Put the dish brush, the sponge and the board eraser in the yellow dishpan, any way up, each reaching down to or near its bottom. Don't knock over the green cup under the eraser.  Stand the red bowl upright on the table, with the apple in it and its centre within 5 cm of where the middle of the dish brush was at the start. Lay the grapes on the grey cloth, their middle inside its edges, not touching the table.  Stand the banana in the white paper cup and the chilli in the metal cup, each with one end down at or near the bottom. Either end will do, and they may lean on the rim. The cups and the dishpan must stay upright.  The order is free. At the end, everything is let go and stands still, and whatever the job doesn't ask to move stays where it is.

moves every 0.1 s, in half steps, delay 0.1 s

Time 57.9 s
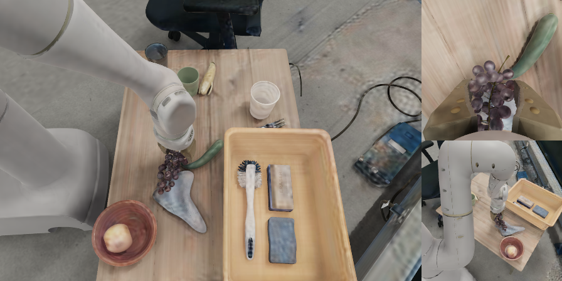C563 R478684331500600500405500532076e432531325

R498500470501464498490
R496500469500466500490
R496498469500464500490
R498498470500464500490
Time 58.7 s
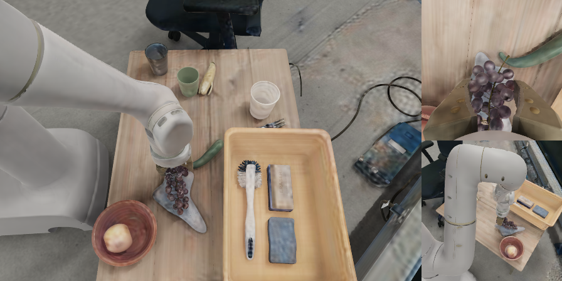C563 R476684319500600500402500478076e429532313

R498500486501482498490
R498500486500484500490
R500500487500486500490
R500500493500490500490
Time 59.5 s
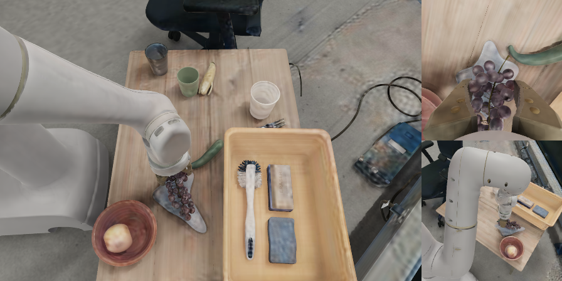C563 R475684314500600500409500458076e427532308

hold
hold
hold
R499514502500496500490
R500526503
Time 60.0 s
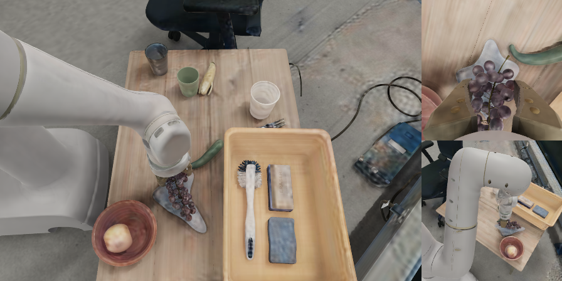C563 R475684313500600500410500456076e428533308

R499528502502496501490
R497518500
R500514500
R502514501
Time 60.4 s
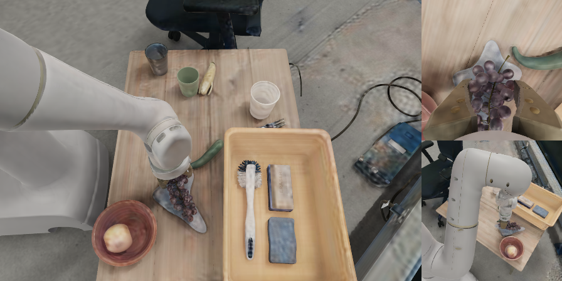C563 R475688314500600501411500454076e430535308

R502514501500498500490
R502512501
R502512501
R502514501
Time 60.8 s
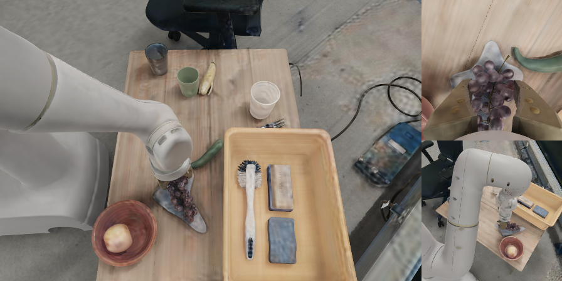C563 R475691314500600501411500454076e432537309

R499510502
R497506500499500502532
R498504499500500500533
R498502499500500500527
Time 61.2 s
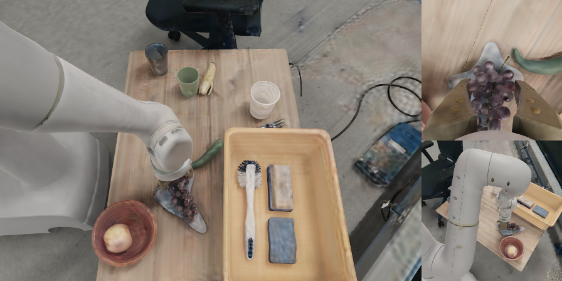C563 R475692314500600501411500453090e433537310

R498502499500500500508
R498500499
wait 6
R501476498
R501450498
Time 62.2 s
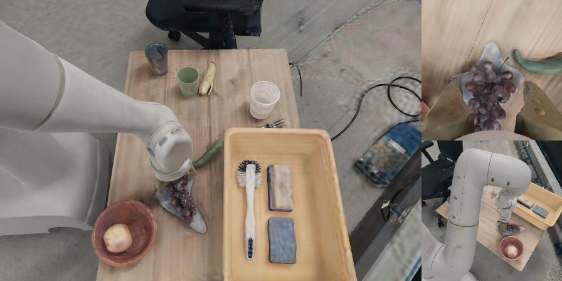C563 R475692314499600501412500453107e432537309

R506424502500496497500
R510412507501492496500
R513430513502484494500
R516454515500476493500
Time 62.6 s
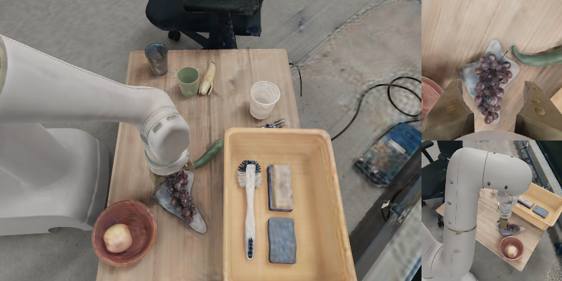C563 R475679314500600500414500449107e424530306

R515478514498468493500
R515488517499462492500
R512496517500462493500
R513496515500464493500
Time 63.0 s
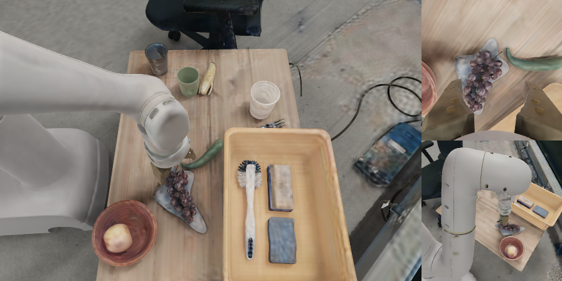C563 R478674316505600500428503430107e420528305

R513496513498464493500
R513496513498462493500
R513496515500462493489
R513498515500462493489
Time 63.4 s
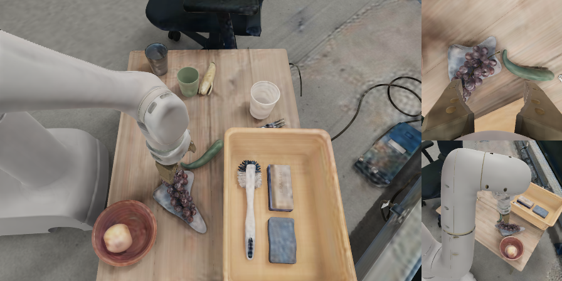C563 R480674318509600500447504415107e419528304

R513498513499464492484
R512498514499464492489
R512498514498462493485
R512498514499462494490
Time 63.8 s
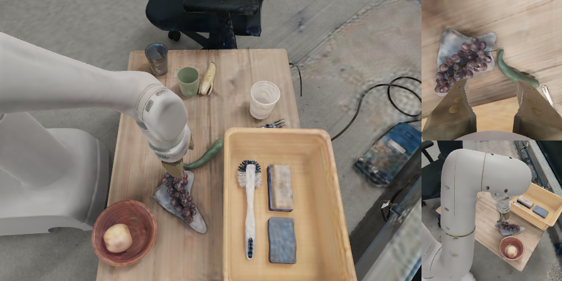C563 R483674320514599502476506403085e418528303

R512498514500464493487
R513500513499464492491
R513500513498464493492
R512502514499464494500
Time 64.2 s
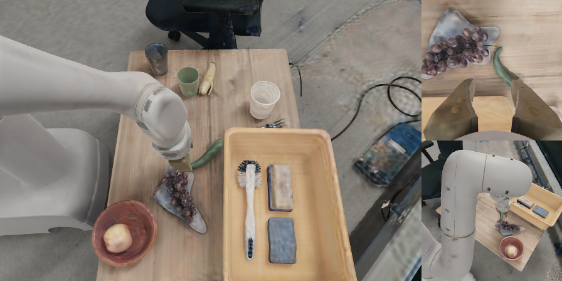C563 R485673323518598506504505400070e418528302

R512502514500464493500
R513504513500464493500
R513514513499464494500
R513526513498464493500
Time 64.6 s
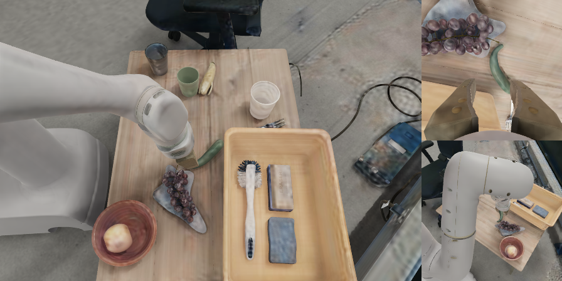C563 R488674325520597510531504405067e419529301

R509532512499470494500
R505532509500476497500
R505526506500482497500
R505520506500486497500
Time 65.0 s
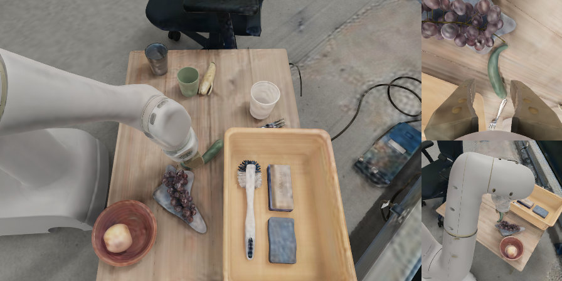C563 R489679327522597514550501413067e423532301

R502514504500492500500
R502512504500494500500
R504512505501492498500
R504512505500490497500
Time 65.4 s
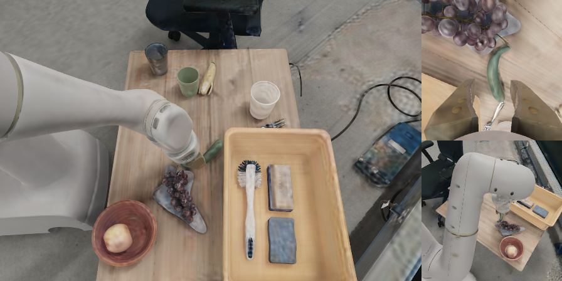C563 R490682327521597515555500417067e425534301

R504512505500492497500
R504512505500492500500
R500510503
R502504501
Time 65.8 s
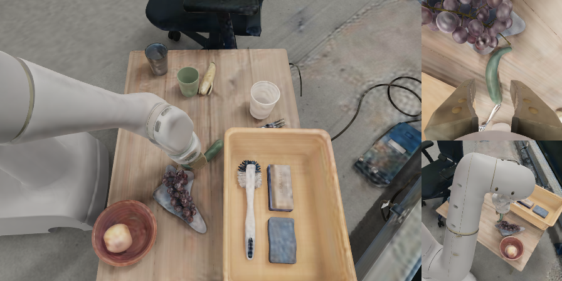C563 R491684328522596516560500420067e427535302

hold
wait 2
R500520503
R500540503
R497552500
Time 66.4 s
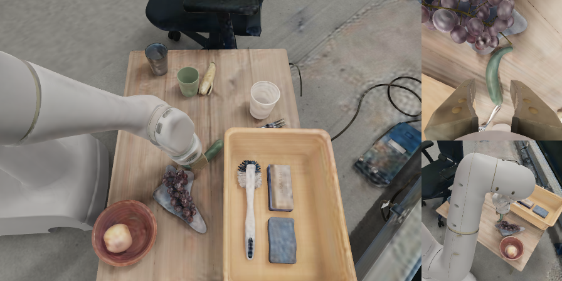C563 R491686328522596516560500420067e429537303

R497550500
R497540500
R496530499
R498516499500500500460
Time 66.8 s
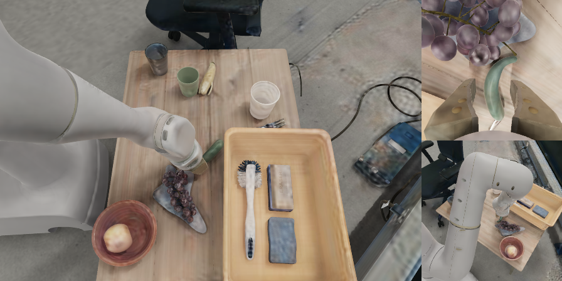C563 R491695328522596516560500420067e435541306

R498506499500500500460
R498502499500500500460
R498502499500500500466
R498500499500500500477
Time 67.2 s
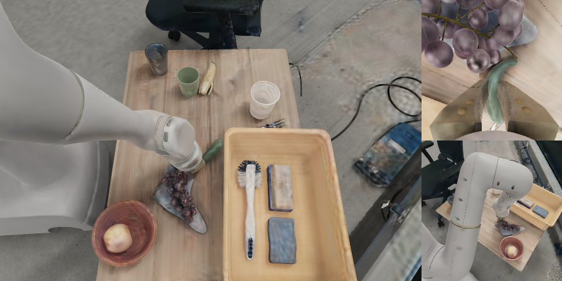C563 R491696328522596516560500420024e436542307

R498500499500500500479
R498500499500500500479
R498500499500500500479
R497490500
R495480504
R493470510
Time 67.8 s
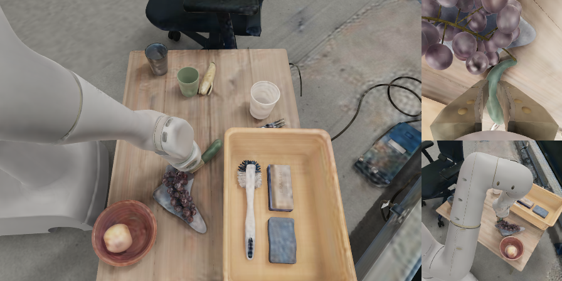C563 R490696328521596516560500420022e436542307

R489466514
R492460514
R495456509
R500470507
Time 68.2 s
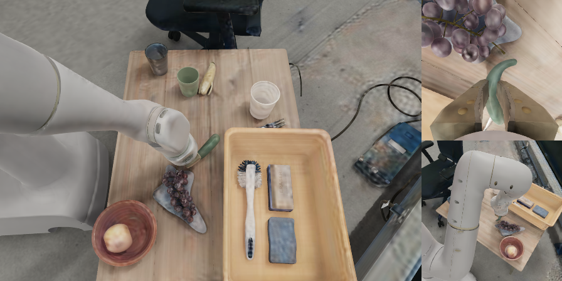C563 R488690329521596516560500420022e431537306

R500488503
hold
hold
hold
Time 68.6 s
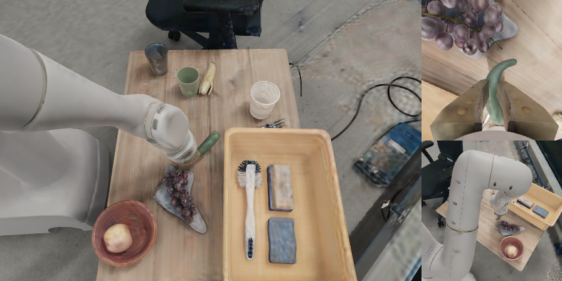C563 R488686330522596516560500420022e428535305

hold
R502472501
R502446501
R506410502
R504390501
R505390509502504501490
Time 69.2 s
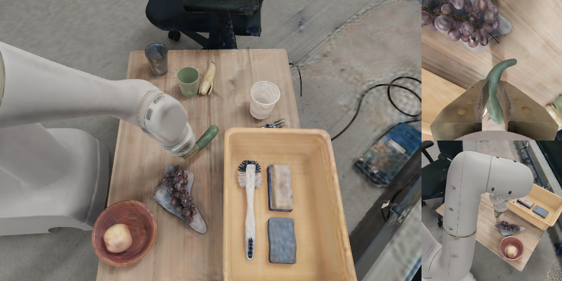C563 R487675330520597516561500421022e420530301

R503402515502508504490
R496432535503514512490
R487456546504518521490
R485476559505520526490
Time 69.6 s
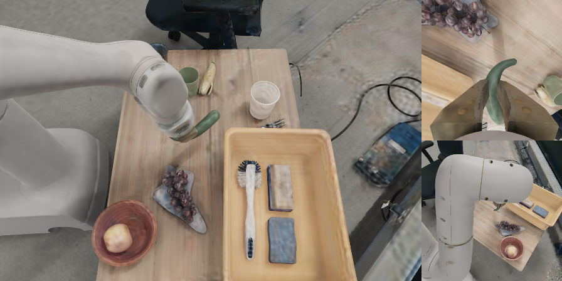C563 R485659334514598515554505416022e411525299

R485484562505522529490
R482490562505524529490
R481492561504524528490
R482490559502522530490
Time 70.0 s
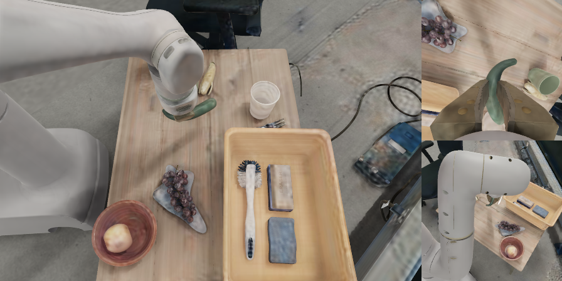C563 R481655346496598518536518408022e416527303

R482490559504522531490
R482492559505524529490
R482494559504524531490
R482492559504524531490
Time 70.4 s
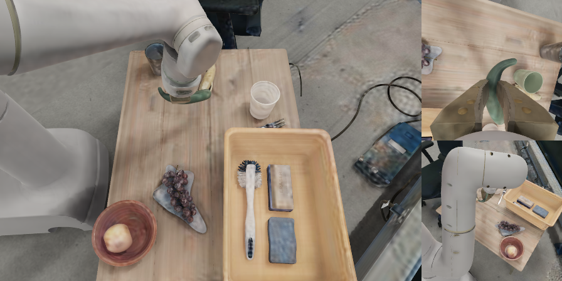C563 R477652356481596522517526405021e422529307

R482494559504524531490
R480494558502522530490
R480494558502522530490
R480494558505524529490
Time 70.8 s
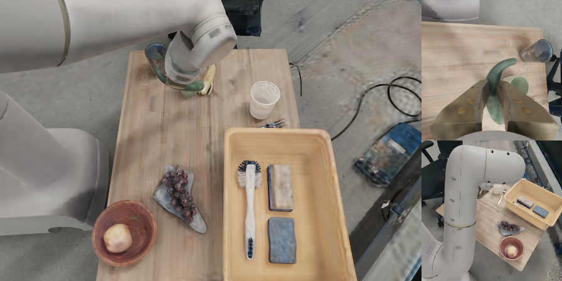C563 R472650370463588531491529405021e430533313

R482496557505524529490
R482496557504524531490
R479494560504522531490
R479494560504522531490
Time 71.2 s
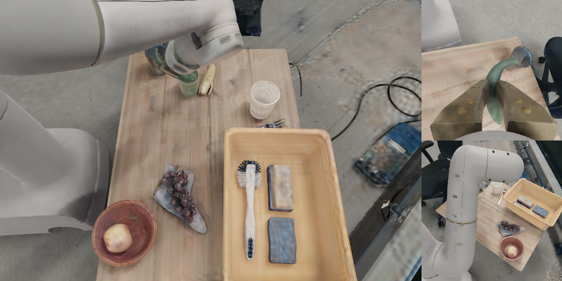C563 R468647382451577541468528410021e436538316

R479494560504524531490
R479496560504524531490
R479496560504524531490
R480494558504524531490
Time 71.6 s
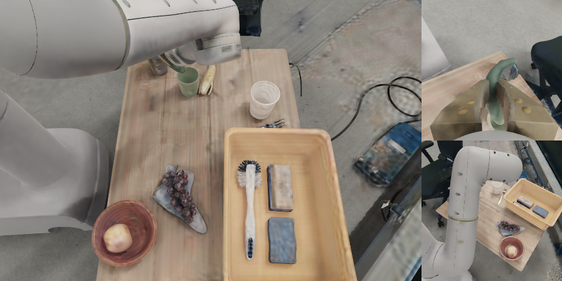C563 R463645394444564553447521418021e440542319

R480494555504522531490
R480496555504522531490
R479496557504524531490
R477496556502524530490
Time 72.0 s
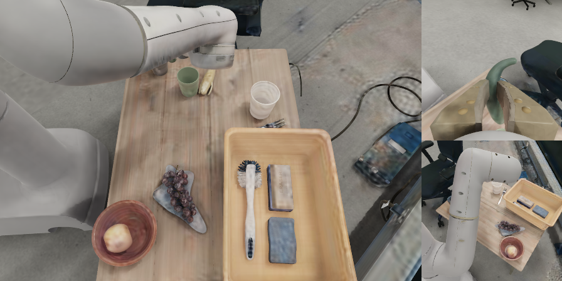C563 R460643407441549564430509429021e444546320

R479498550504522528490
R487500530504514518490
R489502524502512514490
R492500527501512516490
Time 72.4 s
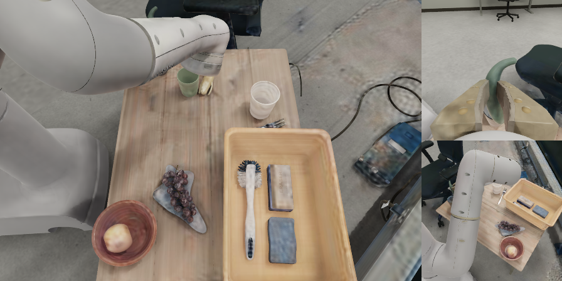C563 R456642415443539572421499438021e446549320

R489502527501510516490
R491504521501510511490
R495502514501506508490
R495500509502504507490
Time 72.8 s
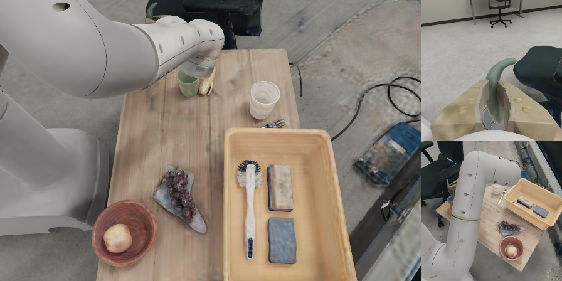C563 R455642420446533577417492445021e447551320

R496500512502506507490
R496502512501506506490
R497502510500506507490e502502507
R496502512500506507490
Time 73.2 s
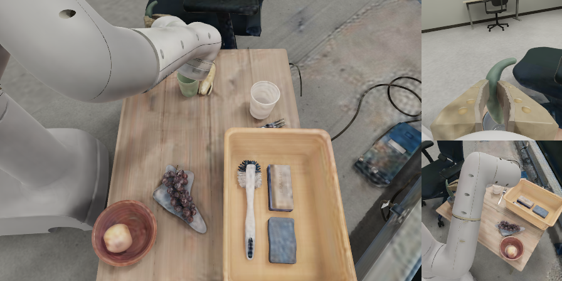C563 R454642423447530580415488448021e448552319

R495502509
R498500506
hold
hold
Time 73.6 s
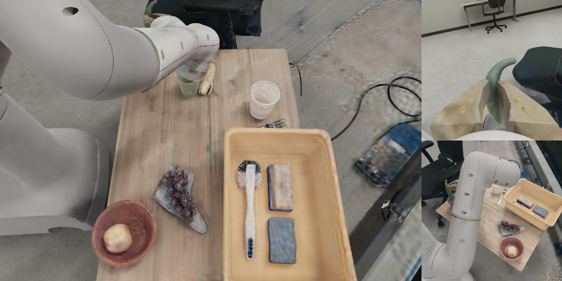C563 R453642424448529581414486450021e449553320

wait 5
R500522500
R501542498
R498564499
R500570500
R498550499
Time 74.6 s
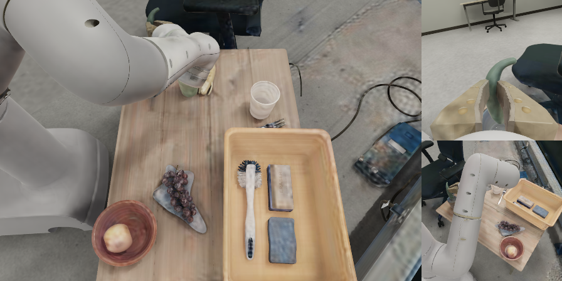C563 R454650424449529581414487450021e452557322

R500542497
R500540497
R500542497
R500534497
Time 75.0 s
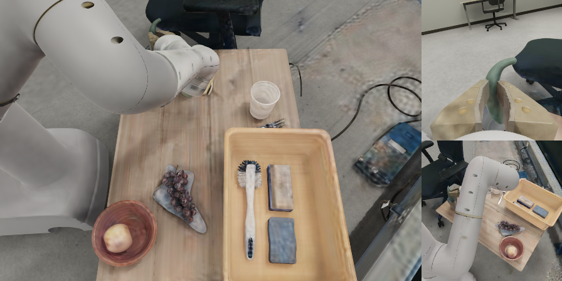C563 R453659424448529581414487450021e456563323

R500522497
R500518497
R501516498
R501516498
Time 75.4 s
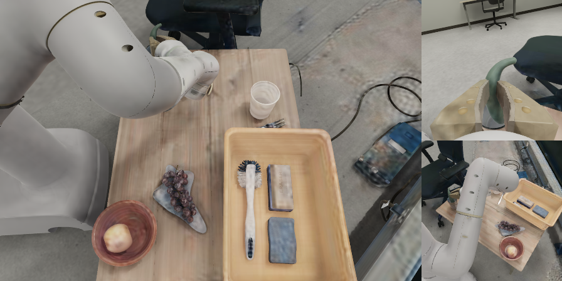C563 R453663424448528581414486450021e458567324

R501516498
R501516496
R501516496
R501514498
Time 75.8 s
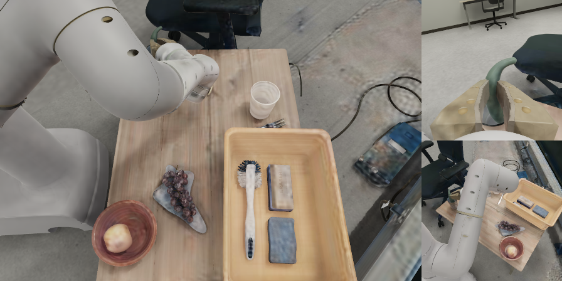C563 R453666424448528581414486450021e459569324

R501510498502500501540
R500504497502500501540
R500502497500500500537
R500500497500500500518
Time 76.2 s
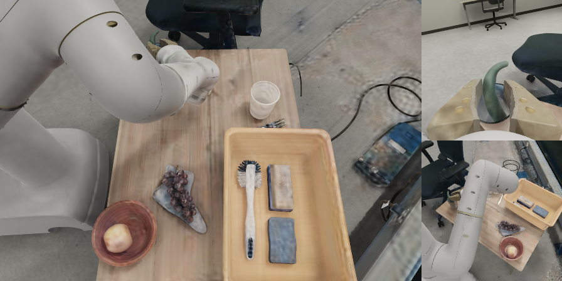C563 R454667424448528581414486450054e459570324

R500500497500500500505
hold
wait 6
R509484485
R519468469
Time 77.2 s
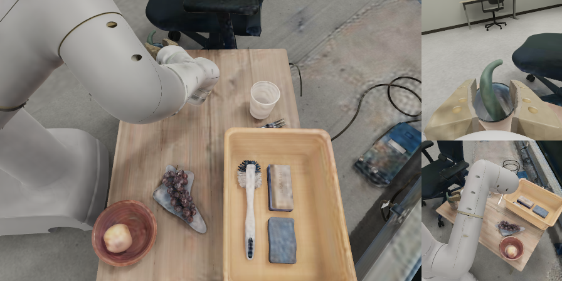C563 R454667424448528581415486450065e459569324

R527442462
R527420465
R517420458494498495500
R509432449488496493500
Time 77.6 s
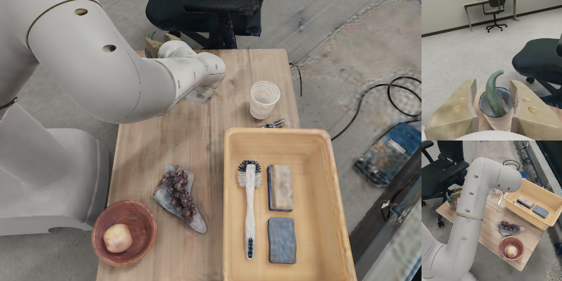C563 R457655417448528580415485450065e454561320

R505462438485494491500
R503486431483492489500
R503500431482492491500
R503504431482492491500
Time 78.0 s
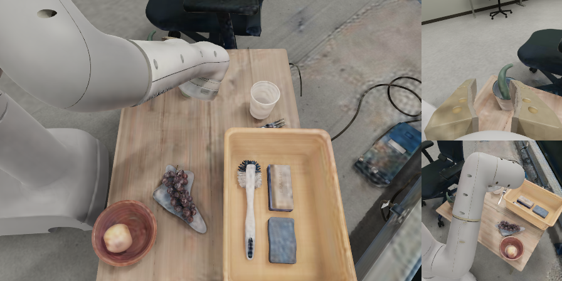C563 R458649403446540574417485447065e446550316

R501508430482492491500
R502508428482492491500
R503504454486496495500
R503506454486496495500
